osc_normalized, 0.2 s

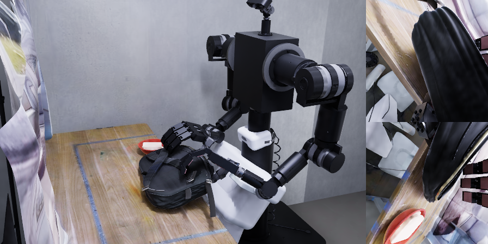R 408 -48 77, 44 81 -39, 89 -34 29, 85, tips -31 88 166, 2 178 201, -5 203 177, -2 223 148. L 429 238 87, 28 -88 -38, -94 -17 -30, 84, tips -36 -93 159, 13 -191 194, -8 -206 164, -12 -222 133. Camera 1022 1682 915, -32 -88 -34, -94 34 0

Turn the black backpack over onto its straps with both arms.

[0.071, -0.013, 0.153, 0.014, 0.073, 0.000, -0.36, 0.006, 0.004, -0.003, -0.043, -0.034, -0.029, -0.037, -0.035, -0.028, -0.036, -0.034, -0.025, 0.087, -0.011, 0.180, 0.008, 0.073, 0.010, -0.35, 0.010, -0.004, 0.001, -0.022, 0.015, -0.010, 0.000, 0.000, 0.000, 0.010, -0.010, 0.006]
